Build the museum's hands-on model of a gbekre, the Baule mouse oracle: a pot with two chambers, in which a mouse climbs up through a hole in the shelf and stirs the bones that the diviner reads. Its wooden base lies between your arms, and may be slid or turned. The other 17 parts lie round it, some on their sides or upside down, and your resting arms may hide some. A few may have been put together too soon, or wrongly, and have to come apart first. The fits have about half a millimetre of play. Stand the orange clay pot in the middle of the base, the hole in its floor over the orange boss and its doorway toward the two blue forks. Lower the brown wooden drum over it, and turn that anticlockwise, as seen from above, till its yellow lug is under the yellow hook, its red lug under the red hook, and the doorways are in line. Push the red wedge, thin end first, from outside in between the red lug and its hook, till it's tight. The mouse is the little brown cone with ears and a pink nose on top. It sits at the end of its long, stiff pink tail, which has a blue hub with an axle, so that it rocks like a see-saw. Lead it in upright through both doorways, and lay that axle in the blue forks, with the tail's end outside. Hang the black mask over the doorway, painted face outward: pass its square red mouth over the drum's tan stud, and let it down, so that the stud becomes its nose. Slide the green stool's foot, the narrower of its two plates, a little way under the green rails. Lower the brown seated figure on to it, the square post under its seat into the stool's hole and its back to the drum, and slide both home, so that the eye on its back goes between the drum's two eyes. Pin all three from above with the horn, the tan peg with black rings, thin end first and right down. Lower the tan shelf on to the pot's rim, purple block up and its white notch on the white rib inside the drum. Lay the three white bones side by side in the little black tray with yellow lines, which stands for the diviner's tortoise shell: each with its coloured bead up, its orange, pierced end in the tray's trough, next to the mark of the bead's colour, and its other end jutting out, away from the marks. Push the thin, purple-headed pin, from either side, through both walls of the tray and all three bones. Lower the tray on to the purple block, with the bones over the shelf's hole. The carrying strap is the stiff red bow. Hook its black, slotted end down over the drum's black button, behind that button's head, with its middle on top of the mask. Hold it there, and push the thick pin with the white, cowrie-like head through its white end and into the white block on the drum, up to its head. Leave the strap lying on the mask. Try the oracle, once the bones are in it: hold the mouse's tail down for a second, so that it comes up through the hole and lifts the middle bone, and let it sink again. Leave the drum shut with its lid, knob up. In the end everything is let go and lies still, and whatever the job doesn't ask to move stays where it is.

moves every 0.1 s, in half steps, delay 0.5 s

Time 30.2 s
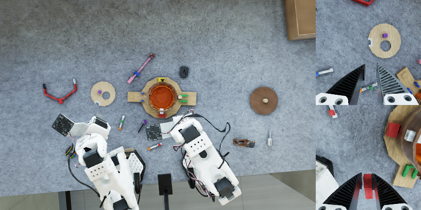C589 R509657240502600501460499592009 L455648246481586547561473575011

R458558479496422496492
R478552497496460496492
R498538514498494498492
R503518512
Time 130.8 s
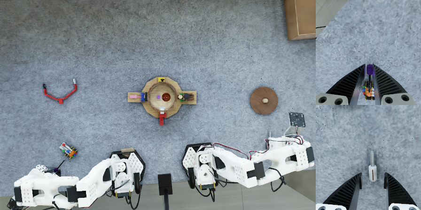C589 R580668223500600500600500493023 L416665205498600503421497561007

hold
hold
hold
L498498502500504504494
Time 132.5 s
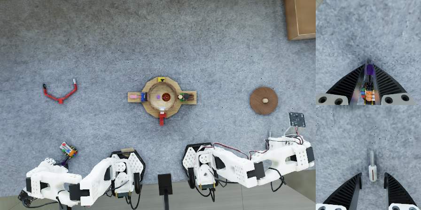C589 R580668223500600500600500493023 L419669209497600503421496562007

L504500504500504500494
L505500511500510500494
L508502515500506500494
L510500515500500500494
L513502514
L513502514
L513500514
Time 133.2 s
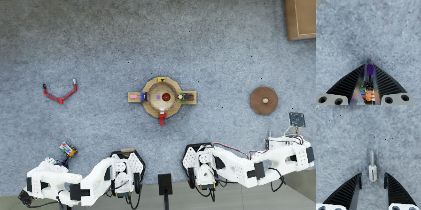C589 R580668223500600500600500493023 L420669209497600503422496562007

L511500513
L505500507
L502500500
hold
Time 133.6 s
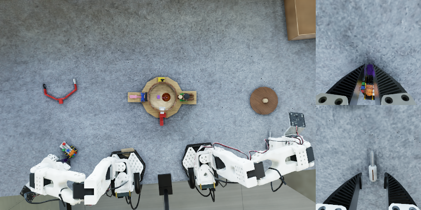C589 R580668223500600500600500493023 L421669212496600503423495563007

hold
hold
hold
L502500500500500500514
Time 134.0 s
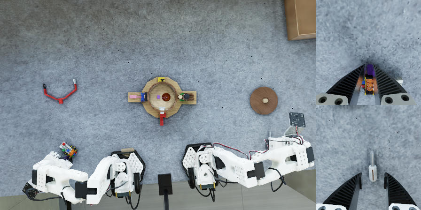C589 R580668223500600500600500493023 L423669213497600503423496563007

L502500500500500500508
L500500500500500500505
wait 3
L498498496
L499496492500498502500
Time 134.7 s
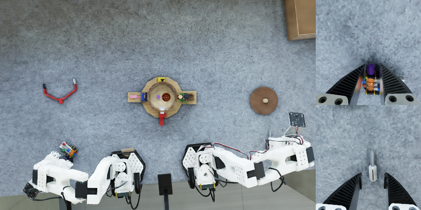C589 R580668223500600500600500493023 L423669213498600503423496563014

L499476494500494502500
L500456496500492502500
L499460506502464500500
L504474517504434498500
L508486517504426496530
L506488515502422496530
L513496514503420492520
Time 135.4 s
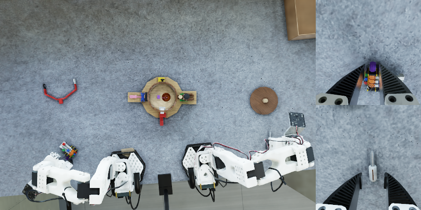C589 R580668223500600500600500493023 L423666213497600503422496563014

L514498514501420492505
L513500514501420492500
L513502512501420492500
L511508511501424494500
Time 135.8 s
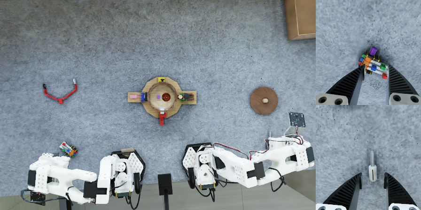C589 R580668223500600500600500493023 L424662215498600503401497510039

L509514511499430494500
L507522509499456494500
L504528504500478498500
L502516500500490498500
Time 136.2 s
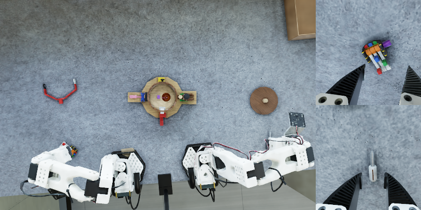C589 R580668223500600500600500493023 L426661217499600503413501450044

L498502500
hold
hold
hold
